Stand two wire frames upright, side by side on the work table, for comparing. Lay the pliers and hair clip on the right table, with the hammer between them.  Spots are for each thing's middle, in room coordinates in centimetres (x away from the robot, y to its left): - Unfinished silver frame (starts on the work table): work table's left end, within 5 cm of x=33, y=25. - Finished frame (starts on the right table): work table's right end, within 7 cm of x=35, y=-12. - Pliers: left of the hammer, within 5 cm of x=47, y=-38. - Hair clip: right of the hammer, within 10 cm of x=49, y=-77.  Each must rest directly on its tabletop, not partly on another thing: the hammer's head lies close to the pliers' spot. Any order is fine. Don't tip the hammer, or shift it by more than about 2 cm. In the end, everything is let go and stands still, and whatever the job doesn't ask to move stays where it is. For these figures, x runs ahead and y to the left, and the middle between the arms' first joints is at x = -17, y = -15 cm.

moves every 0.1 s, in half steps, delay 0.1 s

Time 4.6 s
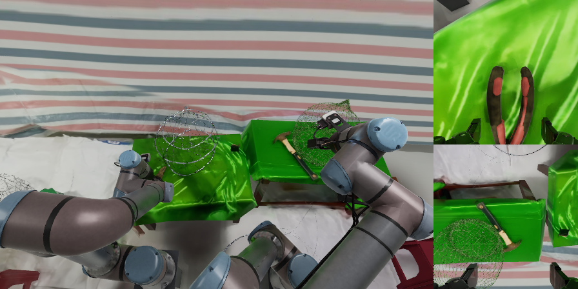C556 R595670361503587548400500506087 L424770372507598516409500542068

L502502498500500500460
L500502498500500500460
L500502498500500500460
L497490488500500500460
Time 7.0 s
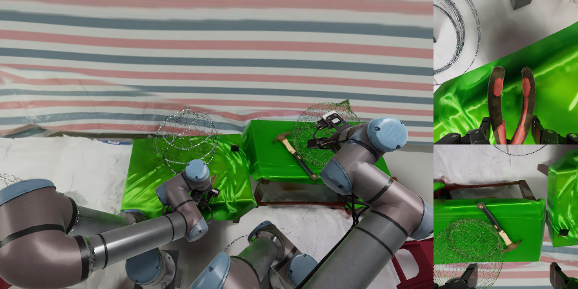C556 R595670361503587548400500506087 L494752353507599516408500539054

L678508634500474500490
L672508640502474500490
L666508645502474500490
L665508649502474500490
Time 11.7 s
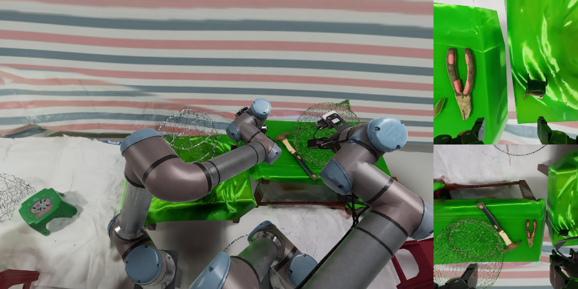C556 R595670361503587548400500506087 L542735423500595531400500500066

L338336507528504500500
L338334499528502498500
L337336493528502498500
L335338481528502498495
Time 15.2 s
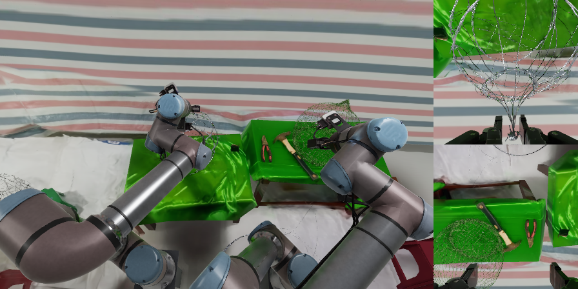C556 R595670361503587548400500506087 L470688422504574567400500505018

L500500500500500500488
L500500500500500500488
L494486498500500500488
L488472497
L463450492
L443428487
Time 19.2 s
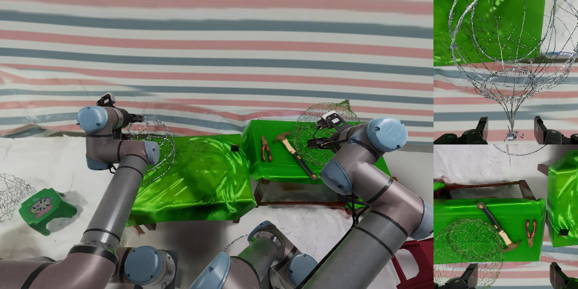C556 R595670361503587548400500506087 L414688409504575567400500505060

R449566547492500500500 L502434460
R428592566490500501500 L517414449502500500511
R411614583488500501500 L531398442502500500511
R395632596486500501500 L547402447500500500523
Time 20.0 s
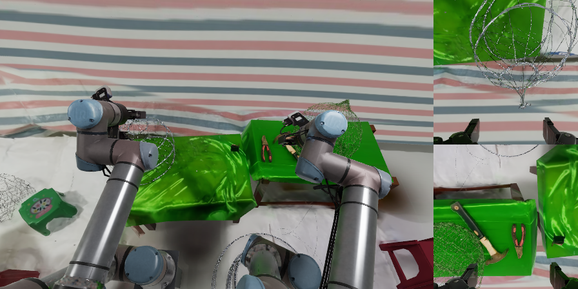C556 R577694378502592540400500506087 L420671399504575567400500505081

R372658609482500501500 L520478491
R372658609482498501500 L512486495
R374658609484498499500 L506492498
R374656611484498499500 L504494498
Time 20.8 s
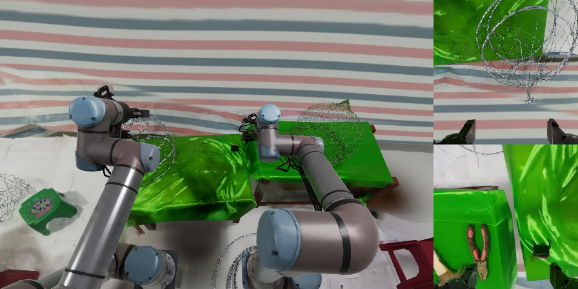C556 R547731405501597526400500505087 L423668397504575566400500505087

R382652607484500501500
R405644588486500501500
R426636570490500501500
R451612547494500500500
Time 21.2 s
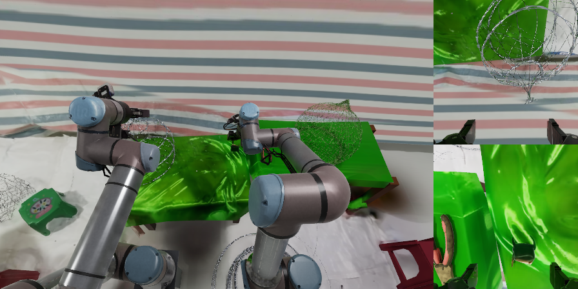C556 R533749418501598520400500505087 L424667397504575567400500505087

R472590530
R485560517
R493536510
R496518506
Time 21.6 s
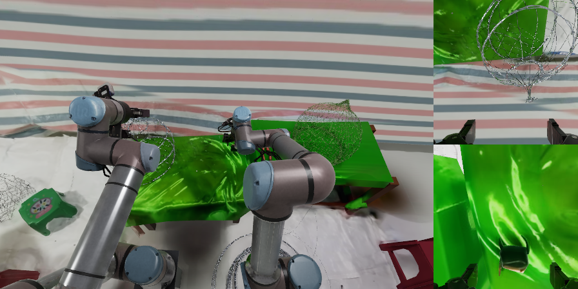C556 R529761422501598518400500505087 L424667397504575567400500505087

R498508504
R498504502
hold
hold
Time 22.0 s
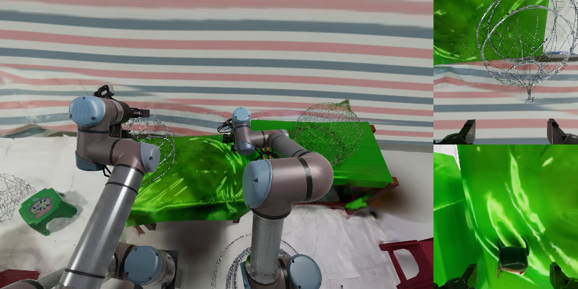C556 R528763423501598518400500505087 L424667397504575567400500505087

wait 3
R502514504
R502530506498502500500
R500540508
R502548508
R502544506
R502542504
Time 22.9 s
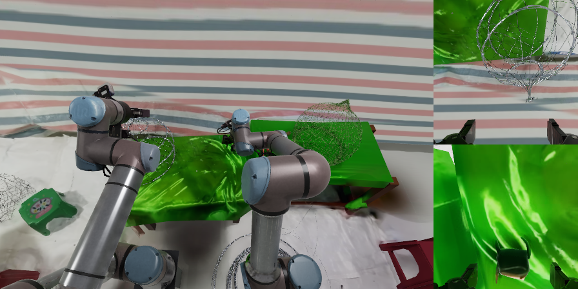C556 R528767423501599517400500506087 L424667397504575567400500505087

R502530502500502500460
R502520500500502500460
R502512498500502500460
R502506498
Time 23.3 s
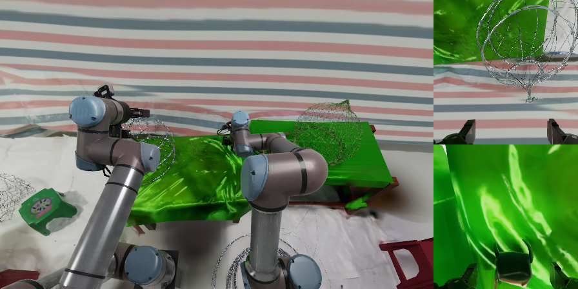C556 R528770424501598517400500506080 L424667397504575567400500505087

R502504498500500500460
R502502498500500500460
R502502498500500500460
R502502496500500500460
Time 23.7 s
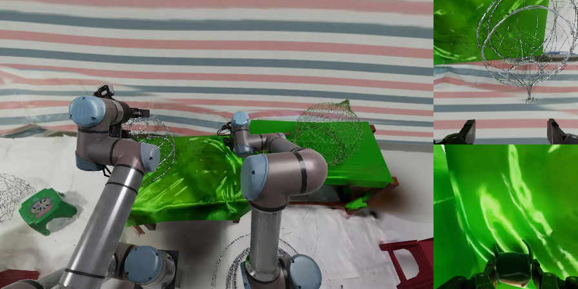C556 R528771424501598518400500506048 L424667397504575567400500505087

R502502496500500500460
R502502496
R502502496
R502502496
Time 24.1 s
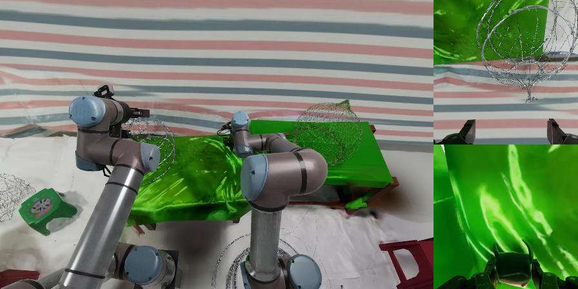C556 R528771424501598518400500506048 L424667397504575567400500505087

R502502496
R502502496
R502502496
R502502496
R502502496
R502488496
R502472494
R505440490
R511412487498502500490
R554412471500510500490
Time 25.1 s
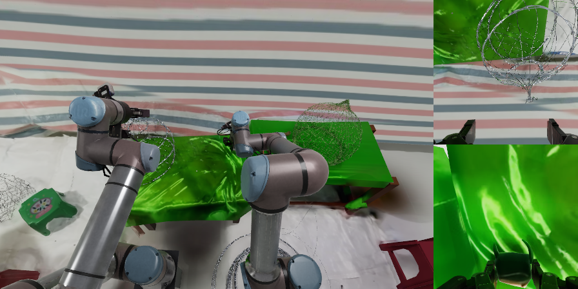C556 R528768423501598518400500506048 L424667397504575567400500505087

R598422456500518500490
R641446440500528500490
R672468428500534500490
R690482421500538500490
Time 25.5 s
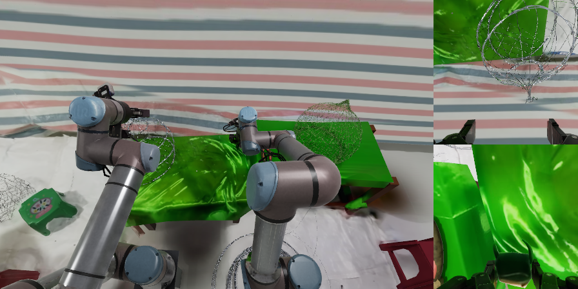C556 R538759419502598517401500513048 L424667397504575567400500505087

R700490419500538500490
R704494416500540500490
R706496416500540500490
R704498416500540500490
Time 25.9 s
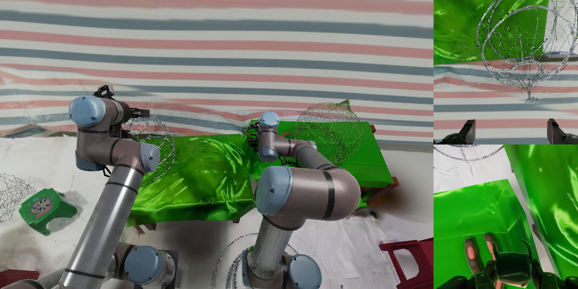C556 R562757410505598517404500529048 L424667397504575567400500505087

R702498416500538500490
R672522428500534500490
R645544438500528500490
R600562456500520500490
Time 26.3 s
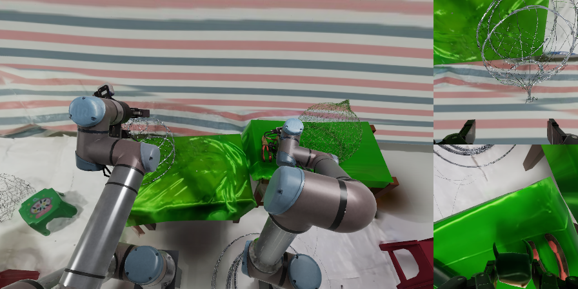C556 R586757401508598516410500544048 L424667397504575567400500505087

R563570472500512500490
R533564482498506500490
R516554491
R506540494
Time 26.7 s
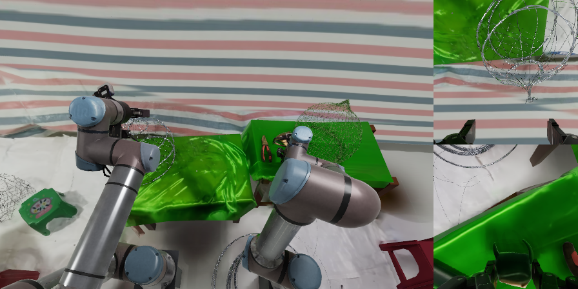C556 R595765397509598515413500549048 L424667397504575567400500505087

R504530496
R502520496
R502512496
R500508496
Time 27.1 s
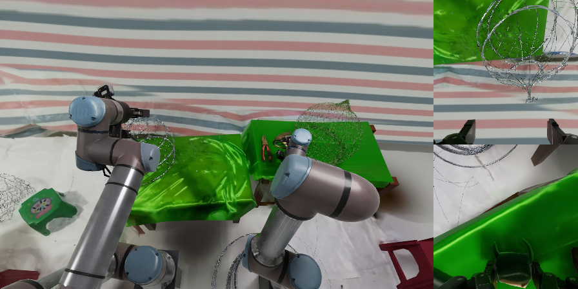C556 R596769397509598515413500550048 L424667397504575567400500505087

R500504496
R500504498
hold
R500502498500500500526
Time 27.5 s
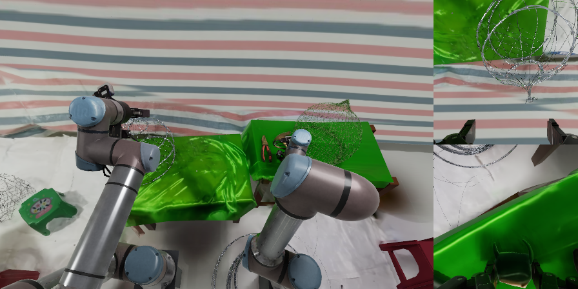C556 R596769397509598515413500550048 L424667397504575567400500505087

R500502498500500500526
R500500498500500500526
R500500496500500500526
R500500498500500500521
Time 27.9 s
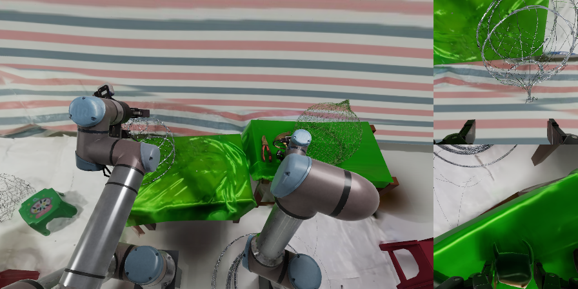C556 R596769397509598515413500550061 L424667397504575567400500505087

hold
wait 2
R500484496 L514506503502502500500
R500470496 L526512507502506502500
R499440490 L557526515502514502500
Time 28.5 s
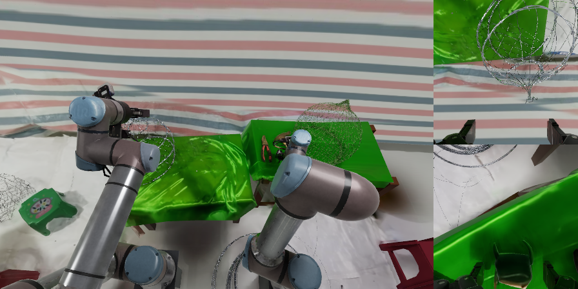C556 R596769397509598515413500550074 L424667397504574567400500505087

R499416486500498500500 L583536521504520504500
R527410454506484500500 L618552529504530504500
R552412423512468499500 L646564538506536506500
R586430391518452497500 L671574542506544506500
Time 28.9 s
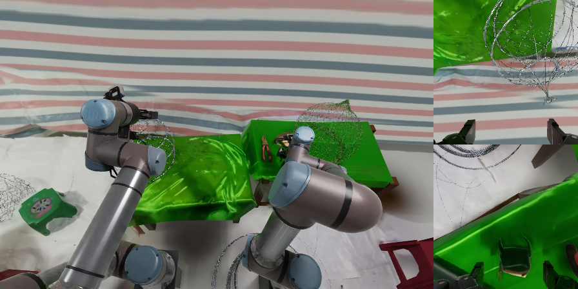C556 R597761394509598516412500548074 L433671400508574567401499513087

R609448370524440497500 L685582546508548508500
R637460378528432496505 L695586547508552508500
R658466391530426494505 L701588547508554508500
R678468418530424494506 L703588547508556508500
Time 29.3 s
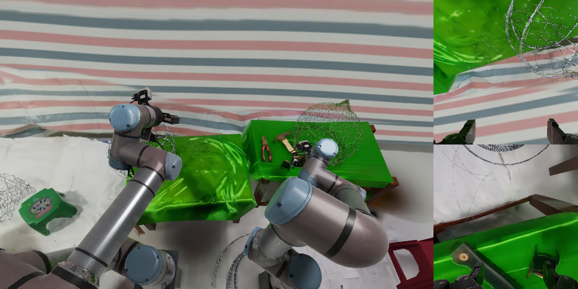C556 R610753380504597526404497526074 L454680406519572567405495532087

R691470439532424494506 L703590547508556508500
R700470461532424494500 L703590547509556510500
R707470476532424494500 L703590547509558510500
R712470492532426494500 L703590547509558510500
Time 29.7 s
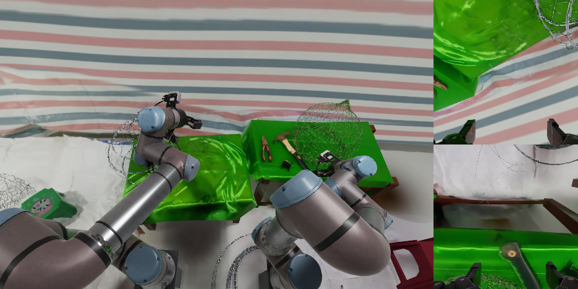C556 R632750372496593538400498494080 L478691412532570563415491553087

R712472502532426494500 L705588548508558508500
R712474522532422494500 L705588548508560508500
R709476538534420494500 L705588548510560507500
R696478569534414494500 L705588548510560507500
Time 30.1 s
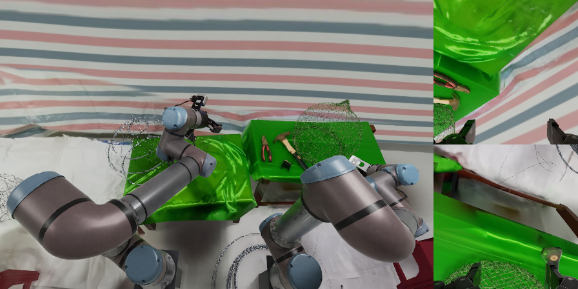C556 R657747373484587546407503463080 L503702418544570557431486571087

R683482592536412494500 L703590549511560509500
R659486625538410494506 L703590547511558509500
R639492648538408494506 L703590547509558510500
R606496666536414494507 L703590547508558508500
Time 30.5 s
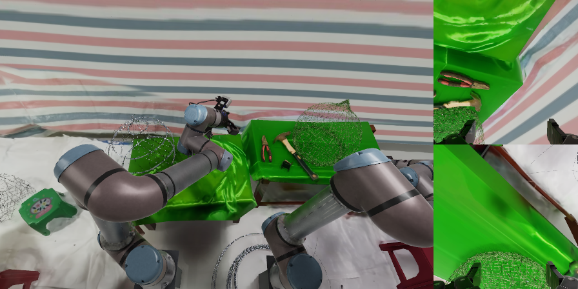C556 R680744383468581549427512433080 L527712424554570547451480585087

R578500676534418496507 L703590547508558508500
R551502663528430496500 L703590547508558508500
R533504650524442497500 L703592547508558508500
R517504619518456497500 L703592547508556508500
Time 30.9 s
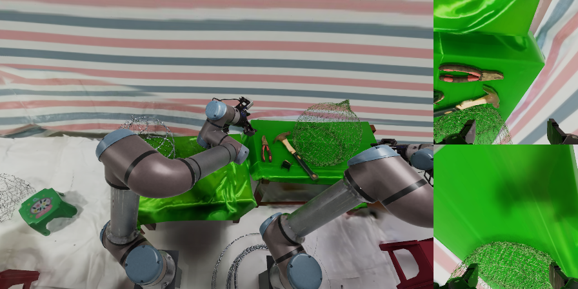C556 R691744403453575547454524415086 L551723430562570535474476593087

R509504592512468497500 L701592547508556508500
R503502560508480500500 L697590545508552508500
R500502536504488500500 L691588543508550508500
R499500520502494500500 L668578537506544506500
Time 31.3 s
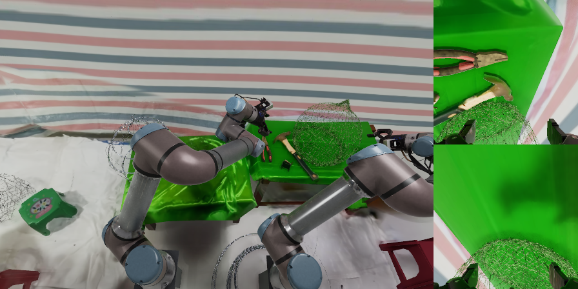C556 R693745415447573543468530410087 L576734436566571523497472596087

R499500510 L650570532506538506500
R498500506 L616554523504530504500
L589542517502522504500
L559528511502514502500
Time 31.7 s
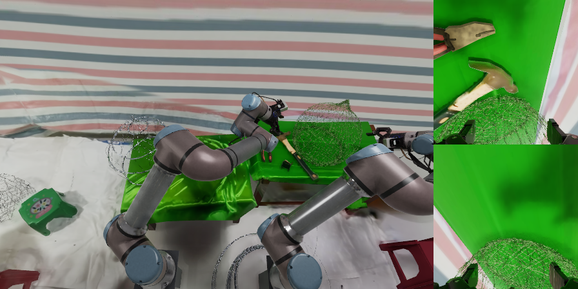C556 R693745416447573543469531410087 L594742440568572514513470594087

L534516506500508502500
L520510503
L510506499
L506504500
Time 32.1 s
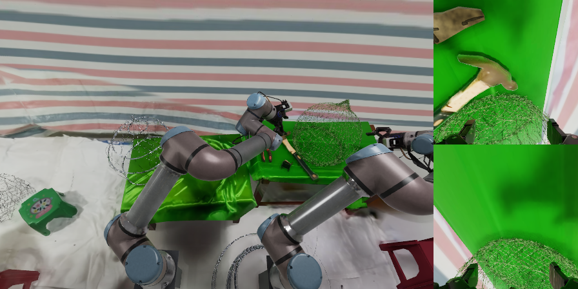C556 R693745417447573543469531410087 L599744442568573511517469594087

L504502498
L504502498
L504502498
L502502498
L502502498
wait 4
R496510502 L508512498
R490520505 L512524499
R480544509 L524544499
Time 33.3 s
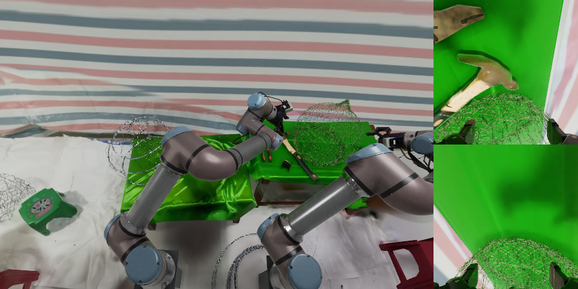C556 R693745417447573543469531410087 L600745441567573511518470594087

R471564516 L534562500
R463576518 L542572500
R459580520 L546578497
R455570519 L548566495
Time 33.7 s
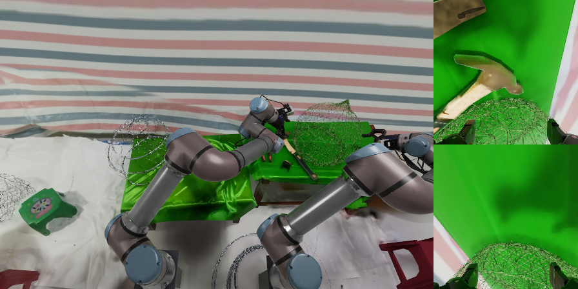C556 R690751418447573543470531410087 L603752441567573511518470594087

R453558517 L548554493
R459540514 L540536494
R465526510 L534522494
R472514510 L526512495
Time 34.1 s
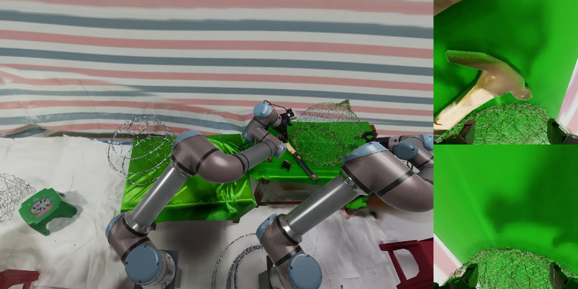C556 R685759420447573543469531410087 L609759440567573511518470594087

R476504507 L522506497
R484500505 L516502497
R488498505 L510500499
R494484502 L506486500
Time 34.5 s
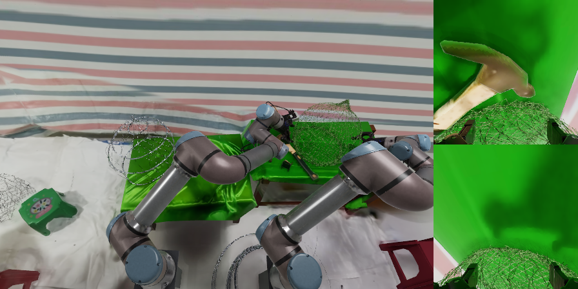C556 R682760421447573543469531410087 L612760439568573511518470594087

R494470502 L502472500
R496446502 L502448500
R496426502 L502422500
R496426502 L504416500
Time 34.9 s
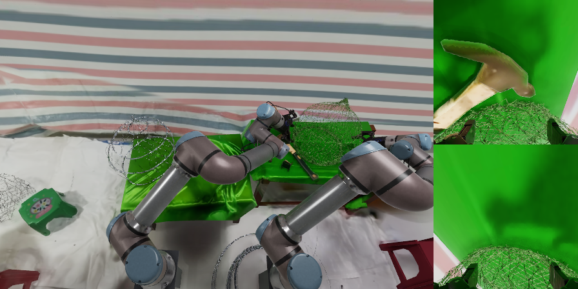C556 R682757421447573543469531410087 L612759439567574511518470594087

R496432502 L504422500
R496450502 L504442500
R496466502 L504458500
R496480502 L504470500
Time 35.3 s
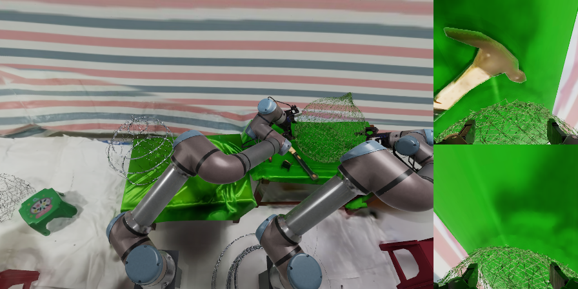C556 R682750421447573543469531410087 L612751439567574511518470594087

R496488502 L504478500
R496492502 L504482500
R498494502 L504484500
R496496502 L504486500
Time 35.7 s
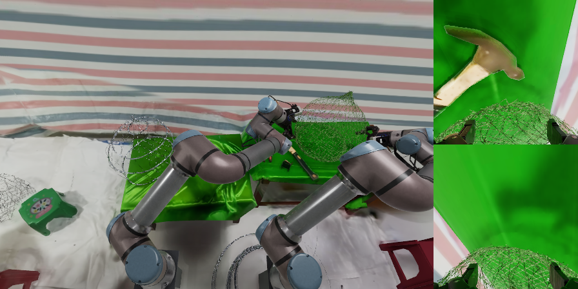C556 R682748421447573543469531410087 L612750440567574511518470594087

R496496502 L504486500
R496496502 L504486500
R496496502 L504486500
R496496502 L504486500
R496496502 L504486500
R496496502 L504486500
R496496502 L504486500
R496496502 L502486500
R482490503500496500500 L488480493502498498500
R468484504500494500500 L473476487502496498500
R436476504500488500500 L438468473502490498500
R406472503500482500500 L408462461502484498500
R368474505500476502500 L367464447502476498500
R340478505500470502500 L338466433502472498500
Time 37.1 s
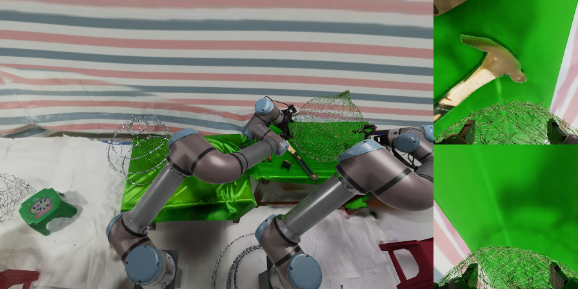C556 R676746421445573541473531409087 L605747437567573513514470594087

R318484504500466502500 L317474424502468498500
R304490505500466502500 L305478419502466498500
R296494504500464500500 L299484415502466498500
R292496504500464500500 L297486415502464498500
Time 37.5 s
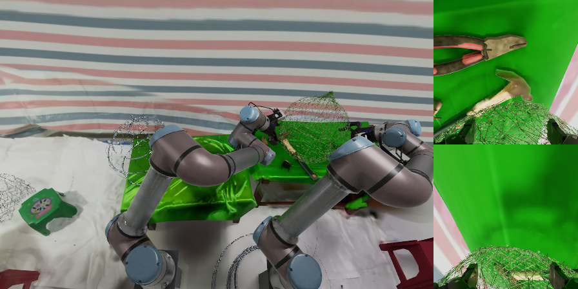C556 R656744422440573534485531406087 L584745429564573522502469595088

R288498504500464500500 L299488413500464498500
R286498502500462500500 L299488413500464498500
R284500502500462500500 L301488413500464498500
R282500502498462502500 L303488415502464498500
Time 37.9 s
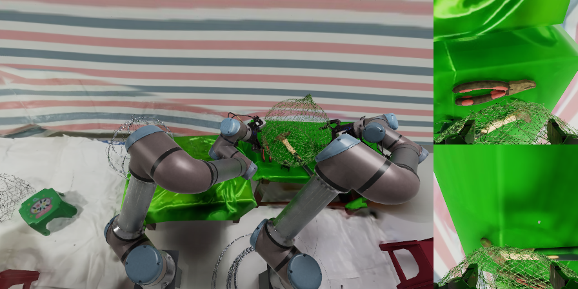C556 R632744423436573525499531405087 L560745418560574531488470595088

R282500500498462502500 L305490415502464498500
R280500500498462502500 L307490415502464498500
R278500499498464500500 L309490417502464498500
R276500499500464500500 L309490417502464498500
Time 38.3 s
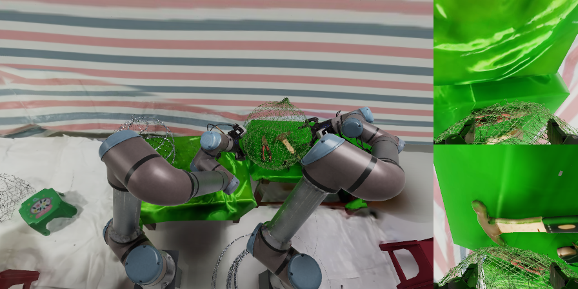C556 R606744424433573514514531406087 L536745408555574540474470592088

R274500499500464500500 L311490417502464498500
R273500497500464500500 L313490418502464498500
R271500495500464500500 L315492418502464498500
R271502495498464500500 L317496420502464498500
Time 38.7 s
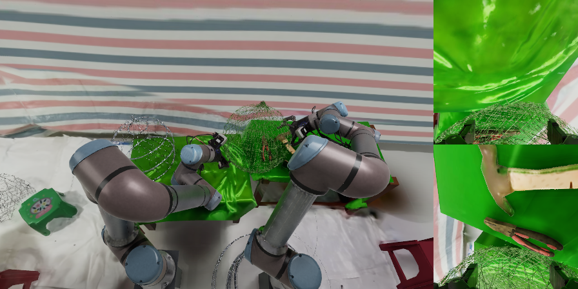C556 R580744424432573504528531409087 L513744398548573548460469587088

R289530492498468502500 L332524429502468498500
R305558491498472502500 L348552437502472498500
R351582490498480502500 L385574454502480498500
R393598490498486502500 L418588469502488498500
